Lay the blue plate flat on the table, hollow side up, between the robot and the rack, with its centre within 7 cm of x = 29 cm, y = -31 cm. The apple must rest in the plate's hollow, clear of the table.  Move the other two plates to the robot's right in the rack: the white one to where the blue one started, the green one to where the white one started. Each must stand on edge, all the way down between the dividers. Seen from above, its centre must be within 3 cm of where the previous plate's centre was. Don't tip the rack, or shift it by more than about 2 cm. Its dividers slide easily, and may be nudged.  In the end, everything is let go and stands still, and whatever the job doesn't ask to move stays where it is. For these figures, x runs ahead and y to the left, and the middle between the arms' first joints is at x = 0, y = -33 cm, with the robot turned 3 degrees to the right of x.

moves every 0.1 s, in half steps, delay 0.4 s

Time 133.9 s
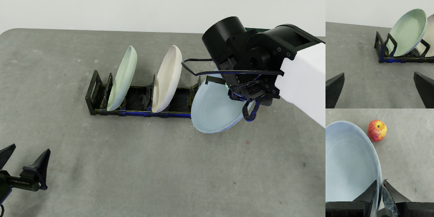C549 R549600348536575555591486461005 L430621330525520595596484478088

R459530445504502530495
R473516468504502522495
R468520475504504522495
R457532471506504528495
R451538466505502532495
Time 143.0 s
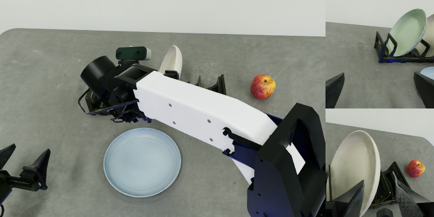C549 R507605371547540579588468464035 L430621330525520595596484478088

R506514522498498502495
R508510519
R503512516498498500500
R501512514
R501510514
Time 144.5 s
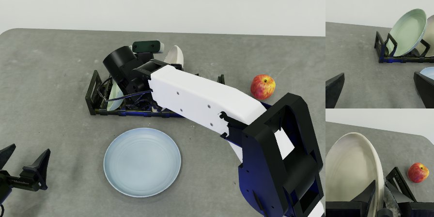C549 R513611382550541577586467462008 L430621330525520595596484478088

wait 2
R506468500500498504492
R514432499501496508492
R532394497
R546372498506502501492
R562412495
R574458492502502500492
R578480496
R550478500504502504492
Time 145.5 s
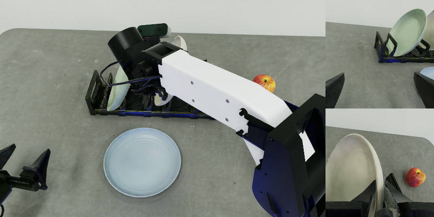C549 R519594382546543578588470464008 L430621330525520595596484478088

R548478500508500505492
R560490497506500505492
R572488500506502503492
R554482502508502503492
R542482501508500503492
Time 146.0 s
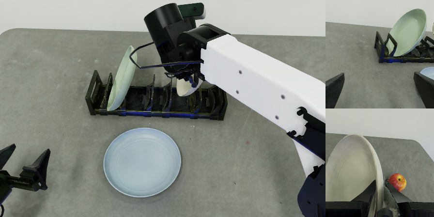C549 R532592381546545577589470465008 L430621330525520595596484478088

R538484501506500503493
R538484501506502503492
R530484502508500503492
R524484500508500503492
R520480502508502503493
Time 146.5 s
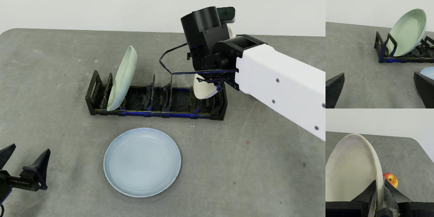C549 R546593380545546576589471465008 L430621330525520595596484478088

R516480503506502501493
R516482501506502501492
R516484501506502501492
R518482501508502501492
R512482501508502501492
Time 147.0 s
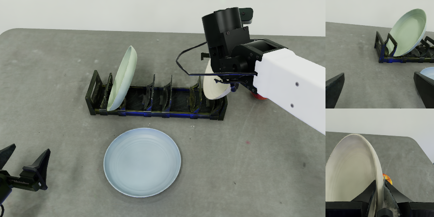C549 R552594380544546577589473465008 L430621330525520595596484478088

R506480501508502501493
R502480502506500503493
R502480502506502501492
R502482500506502501493
R502482500506502501493
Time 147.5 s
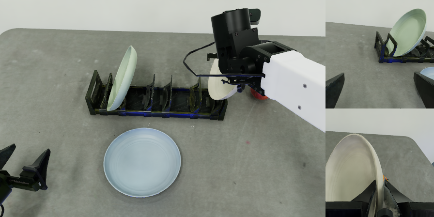C549 R555594380544546577590473465008 L430621330525520595596484478088

R502484500506502501493
R502488502
R500492502
hold
hold
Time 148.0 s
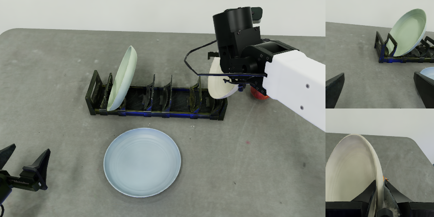C549 R555593380544545578590474464008 L430621330525520595596484478088

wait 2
R490528501
R480554502
R480556502500498500493
R484550503
R488540505
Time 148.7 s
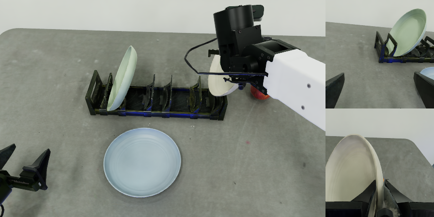C549 R555593380544544578590475463008 L430621330525520595596484478088

R488540503
R492534501
R494528500
R494524500
R496522500
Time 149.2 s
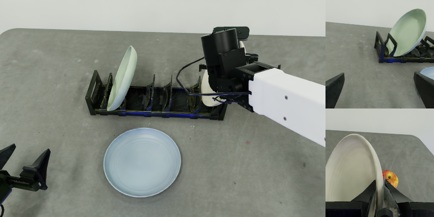C549 R551604381543544579590475464008 L430621330525520595596484478088

R496522500
R496522500
R496522498
R498518498
R500512498
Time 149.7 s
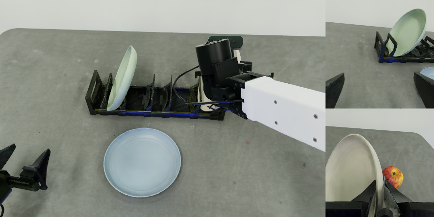C549 R549608381543544579590476464008 L430621330525520595596484478088

R500508500
R500508500
R500508500
R500508498
R500504498
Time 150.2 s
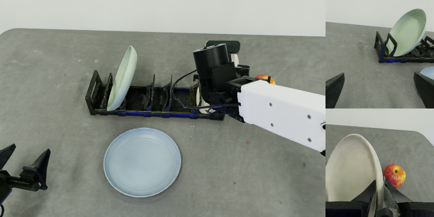C549 R549610381543544579590476464008 L430621330525520595596484478088

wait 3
R500502500498498498519
R500502500498498498519
R500502500498498498513
hold
hold
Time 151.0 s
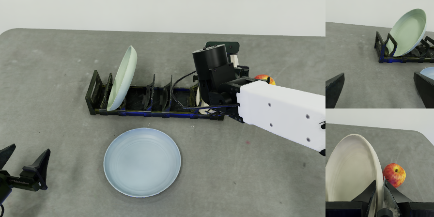C549 R549611381544544579590475464011 L430621330525520595596484478088

hold
hold
hold
hold
hold
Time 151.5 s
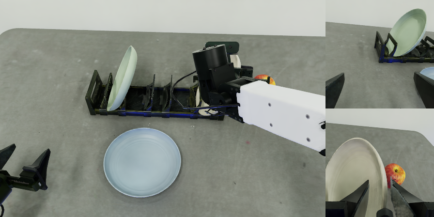C549 R549611381544544579590474464025 L430621330525520595596484478088

hold
R490492481500500502505 L520492520494504499487
R481480463502502502505 L540484541486510497487
R481478465 L535472539494508497493
R487476459502502502508 L536466543496506494481
R490478449500502502508 L542472547490508495482
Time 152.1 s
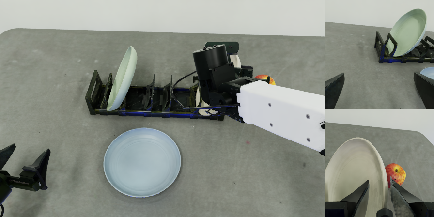C549 R549611380543545578590474465027 L431622331526524593596484477082

R487470443502502502505 L548470552485510493490
R491480463 L533478535492506495500
R515492465500498504500 L535482533490508495482
R536496455499496506500 L544482543486510495482
R540492453499492508500 L554478550484512495490
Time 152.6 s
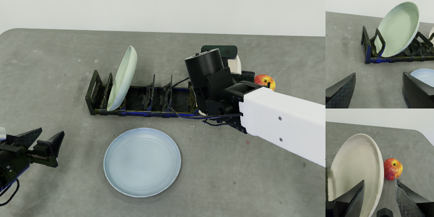C549 R544605369542544579591476466037 L442617342534534588593478472058

R524492470500494506500 L537490529488508497500
R526496472500492506500 L535490529488508497500
R535498463499490508500 L544488541482512496500
R543492458499490508500 L554482548480514496500
R524494474500492506500 L536492527486510497500
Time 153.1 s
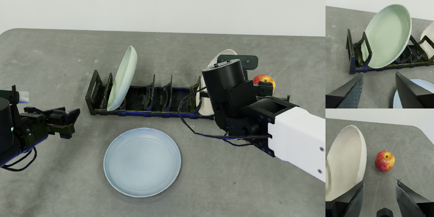C549 R550604359537547580593479469037 L451612352541541582591473468040

R526500472498492504500 L536494525486508497500
R535500461499490506500 L545490538482510496500
R541494456499490508500 L552484544482512496500
R526498470499490506500 L534494527484510497500
R507502487498494502500 L530498520486508497500
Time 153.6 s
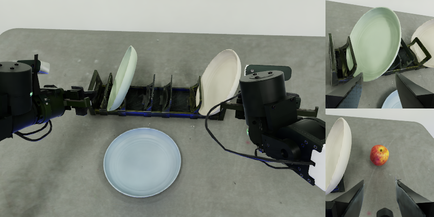C549 R558604351530550581595484475037 L460608361548549573588467465040

L528498522486508499500
L526498522488506499500
R498496500 L523500514490506499500
R498496500 L519502510492506499500
R498496500 L517502509492504499500
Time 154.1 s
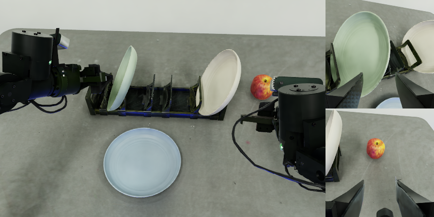C549 R564604345524552582597487479037 L469604370554555564584461463040

R498496500 L515502509494504499500
L515504509494504499500
L513504509494504499500
L513502509494504499500
L510502505494502500500
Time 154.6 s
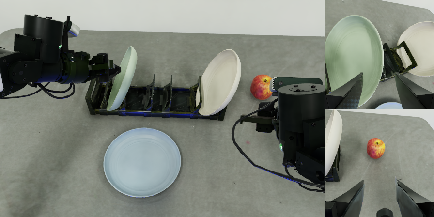C549 R564604345524552582597487480037 L473603374557557559582458462040

L506506501
L504508498
L502508500
L502508500
L502508500
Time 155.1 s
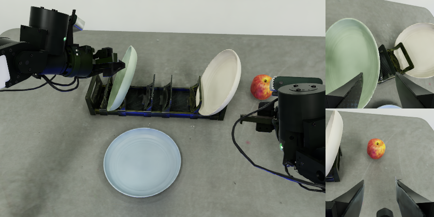C549 R564604345524552582597487480037 L475602376558559557582456462040

L500506500
hold
hold
hold
L511512511500500500491
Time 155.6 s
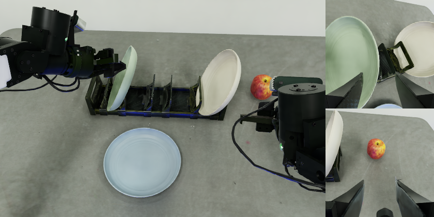C549 R564604345524552582597487480037 L475603375558559556582456462040

L520522520500502500491
L520516518500502498495
L516506519502502498489
L516502519504502498489
L517506515502502498494
L515506513
L513502513
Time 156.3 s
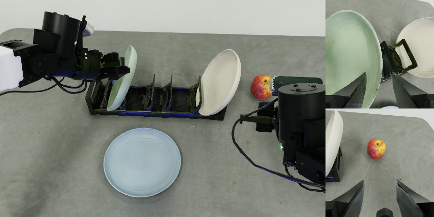C549 R564604345524552582597487480037 L478608379558560555581456462025

L511502511
L511504511
L511504511
L507500509
L504496506502500500477
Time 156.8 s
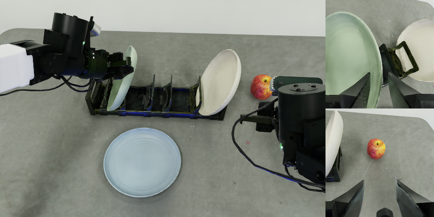C549 R564604345524552582597487480037 L481610381559560554581455462022

L502494504502500500477
L502496502502500500491
L502498502502500500495
hold
hold
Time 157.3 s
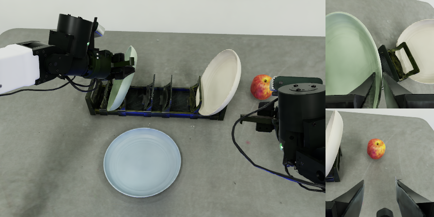C549 R564604345524552582597487480037 L482611382559560554581456462005

hold
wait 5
L510470499500500502496
L518440499502500504496
L530410494
L532400493
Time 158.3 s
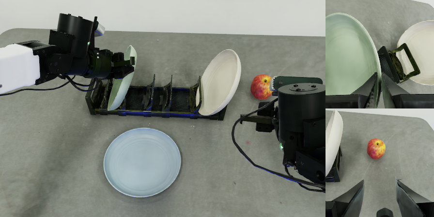C549 R564604345524552582597487480037 L482610383558560555582456462004

L542430493
L553468492492496503496
L555490491492496503496
L558498493494496502496
L560500495
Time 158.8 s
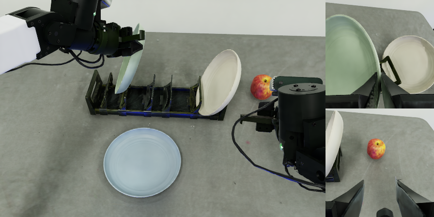C549 R564604345524552582597487480037 L491590383559557557581457459004

L560506495
L536508497
L526504500498496500496
L522500504
L526502500
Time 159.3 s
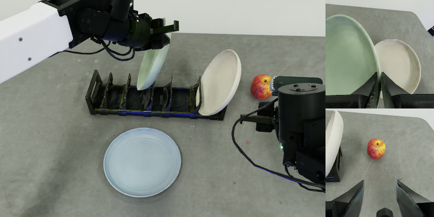C549 R564604345524552582597487480037 L509590381559559554581457460004

L522504498
L514504501
L510502501
L508502501
L508502501
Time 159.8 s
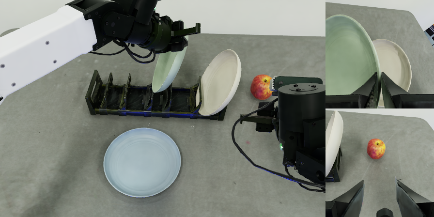C549 R564604345524552582597487480037 L517590381560559555580456460004

L506504501
L506504501
hold
L496502500
L492502503
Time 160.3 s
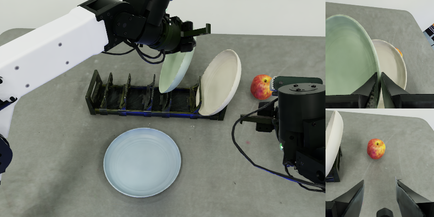C549 R564604345524552582597487480037 L520590381559559555580456460004

L492500503
L492500503
L492502503
L494502500
L496502500
L496500500
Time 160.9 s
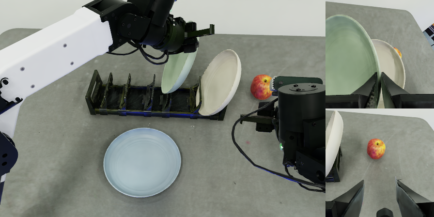C549 R564604345524552582597487480037 L521590381559559555581456461004

hold
hold
hold
L488526501
L480550502502498498496
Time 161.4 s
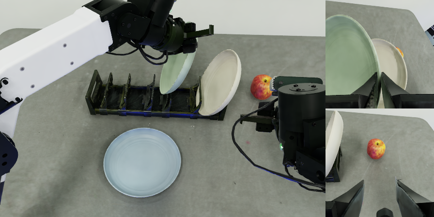C549 R564604345524552582597487480037 L520591381558560555582457462004

L484544505
L492528505506500496496
L494518502506502496496
L494518502504502496496
L496518502
L496512500
L498506500
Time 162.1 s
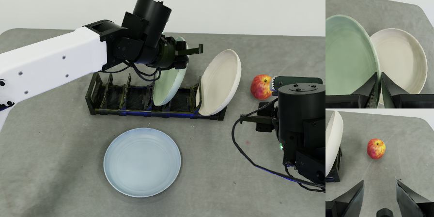C549 R564604345524552582597487480037 L516603381556561556583457464004

L500504500
L500504500
L500506500
L498506502
hold
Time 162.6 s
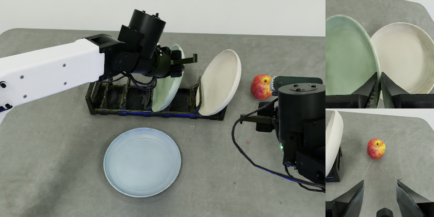C549 R564604345524552582597487480037 L514609381557561556582456464004

hold
hold
hold
hold
L500500498502500502522
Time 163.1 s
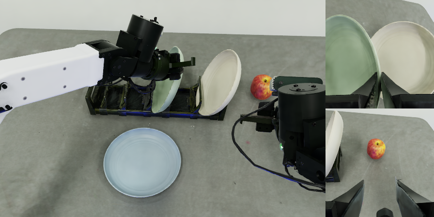C549 R564604345524552582597487480037 L513610381557559556582456463004

L500500498502500500522
L500500500500500500516
hold
hold
L500506498
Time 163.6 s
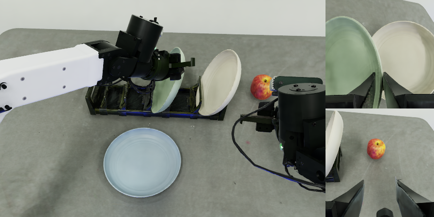C549 R564604345524552582597487480037 L513610381558559557582456462024

L500506498
L500504498
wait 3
R518514521494498502514 L485486485500500500507
R534526541490498505514 L469470468500500500507
R525524540492496505508 L472464472
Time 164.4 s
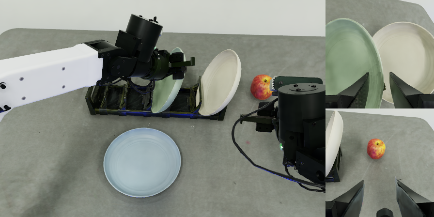C549 R564604345524552582597487480037 L513610381558559557582456462025

R520524543492492505522 L464466477502498500506
R525524554491492507521 L450478472500498502506
R529532560489494507510 L441474469
R517520539492494505500 L462476481502498500500
R513520541492494505516 L459488485504498502500
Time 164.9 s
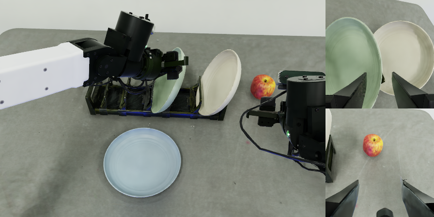C549 R570609353522558579597489481061 L508605376557560556582457463034

R517528555491494507516 L442498483502496506500
R519540561487494507509 L430492484504494506500
R511526539490494505500 L455488490504496504500
R507526540490494505500 L455494488504498504500
R506534552487494507500 L441496485504496504500
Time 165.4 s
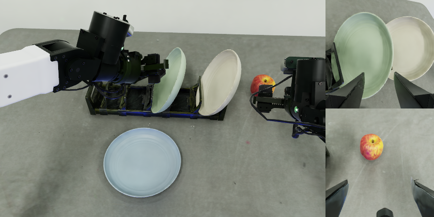C549 R576616366517566573598493484086 L493603370554561558584459465037

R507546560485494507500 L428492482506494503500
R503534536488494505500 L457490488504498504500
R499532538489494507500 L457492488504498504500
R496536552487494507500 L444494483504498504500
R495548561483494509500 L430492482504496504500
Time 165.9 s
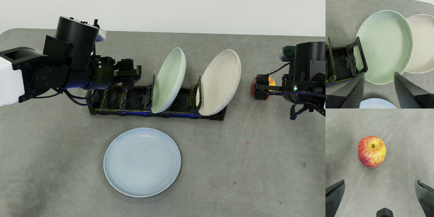C549 R579623378512573568599496486086 L480603366549562561587462468037

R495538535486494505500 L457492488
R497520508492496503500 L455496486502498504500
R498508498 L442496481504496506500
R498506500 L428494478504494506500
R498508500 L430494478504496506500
